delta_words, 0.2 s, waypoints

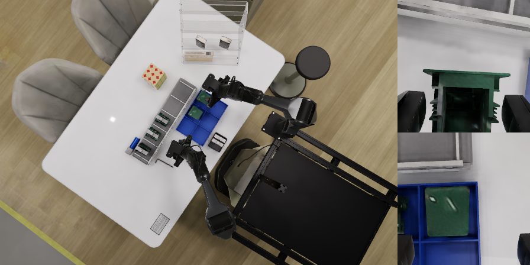R 65 1025 245, -36 91 21, 54 2 84, 69. L -101 1102 -18, -44 87 21, 42 -1 91, 50. Camera 1187, 0 100 5, 100 0 0

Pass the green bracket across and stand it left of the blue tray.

R left 2 up 4 away 17 tipaway 6 ccw 1 tipleft 1 open 1 L left 10 up 3 near 1 cw 2 tipleft 4 close 15
